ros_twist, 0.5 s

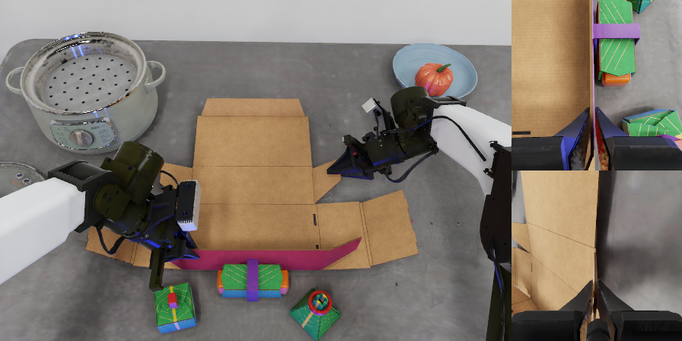R 453 -150 40, 6 75 -66, 9 -66 -74, 3. L 272 100 70, -1 -50 -87, -100 1 1, 2. Camera 1 9 689, 57 -1 -82, -1 -100 1

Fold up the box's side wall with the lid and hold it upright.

right_twist: {linear: {x: -0.034, y: -0.006, z: 0.026}, angular: {x: 0.13, y: -0.61, z: 0.32}}
right_gripper: {position: 0.000}
left_twist: {linear: {x: -0.002, y: -0.001, z: 0.000}, angular: {x: 0.00, y: 0.02, z: 0.01}}
left_gripper: {position: 0.000}
